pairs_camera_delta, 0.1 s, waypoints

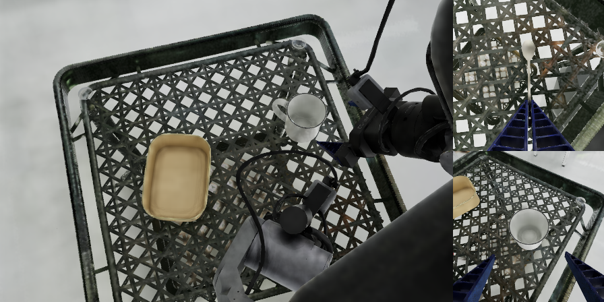R 204 -52 943, -58 -15 80, 62 -72 31, 103. L 133 158 938, 26 4 96, 81 54 -24, 7. Camera 958, 0 -40 -92

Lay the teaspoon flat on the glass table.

R: position x=+0 y=+0 z=+0 rotation rx=+0.4 ry=+0.1 rz=+0.7 | L: position x=+0 y=+2 z=+13 rotation rx=+0.4 ry=+0.1 rz=+0.0 grip=-7
